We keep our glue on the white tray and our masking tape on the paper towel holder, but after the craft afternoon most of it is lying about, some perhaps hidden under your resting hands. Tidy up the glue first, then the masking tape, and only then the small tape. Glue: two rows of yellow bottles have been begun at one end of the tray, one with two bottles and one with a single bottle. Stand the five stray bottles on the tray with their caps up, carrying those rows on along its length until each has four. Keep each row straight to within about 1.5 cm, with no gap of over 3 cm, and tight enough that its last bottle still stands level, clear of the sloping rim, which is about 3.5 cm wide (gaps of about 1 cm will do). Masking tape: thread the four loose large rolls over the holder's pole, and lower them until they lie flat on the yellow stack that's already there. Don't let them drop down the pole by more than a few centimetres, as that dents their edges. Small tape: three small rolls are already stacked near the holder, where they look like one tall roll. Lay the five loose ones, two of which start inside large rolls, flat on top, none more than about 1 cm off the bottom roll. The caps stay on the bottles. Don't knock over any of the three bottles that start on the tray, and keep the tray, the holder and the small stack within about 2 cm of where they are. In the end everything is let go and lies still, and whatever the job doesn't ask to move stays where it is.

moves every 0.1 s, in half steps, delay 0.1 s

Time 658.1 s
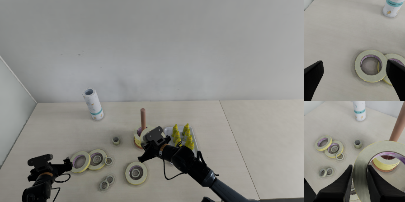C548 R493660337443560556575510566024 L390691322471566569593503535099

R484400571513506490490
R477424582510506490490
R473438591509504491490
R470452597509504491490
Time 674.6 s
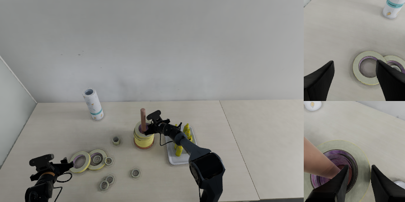C548 R503702383459568561583500555036 L390697325472566570592498539053

R589444409498516501540 L494600547512488480484
R608458403497524502540 L498594542511490478495
R620472399497530502540 L500582530504494482500
R622480398498532501530 L499574519500496484500
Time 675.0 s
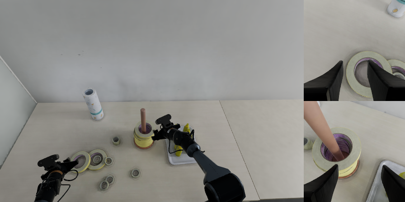C548 R519694367466568565589501546082 L390713332476566571589487543037

R623484397500534500518 L499564507495498487500
R623488397502536499506 L502556499491500489500
R619492397501538497500 L504538495492500493500
R614494400503540496500 L502522495495500496500
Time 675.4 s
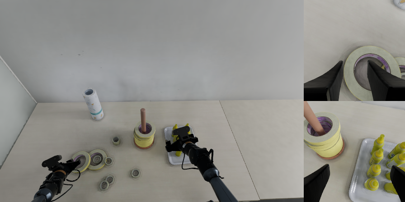C548 R539691350479567571596500527099 L390722333479570568588483545037

R601496409503538496500 L502512495
R591500417503536496500 L502508495
R572500432502530495500 L502508495
R558502444500526496500 L502510495
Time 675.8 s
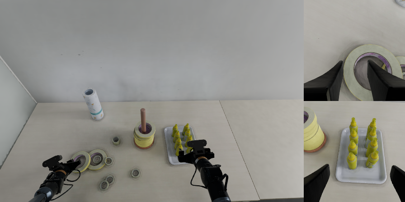C548 R554690337495565576600498508099 L390723333479571568588483545037

R536502466501516497500 L502508495
R520500482500508500500 L500504496
R507500492
R502500495
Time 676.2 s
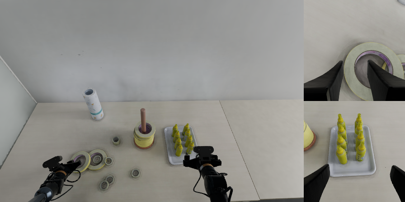C548 R559690333502564577600496501099 L390724333480571567588483545037

hold
hold
hold
hold
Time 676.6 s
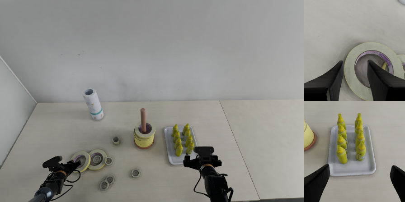C548 R559690333501564577600497501099 L390724333480571567588483545037

hold
hold
hold
L497512502497496499500
L495522503495492496500
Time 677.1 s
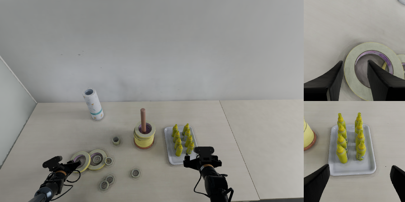C548 R559690332501564576600497501099 L390724333480572567587482546037

L490530503495488496500
L491532505495488496500
L494530506495490498500
L498526505496492500500
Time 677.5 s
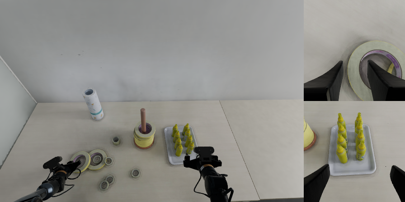C548 R559690332501564576600497501099 L388729333477574563583481552037

L501526506496496500500
L502526508
L504522507
L504518507
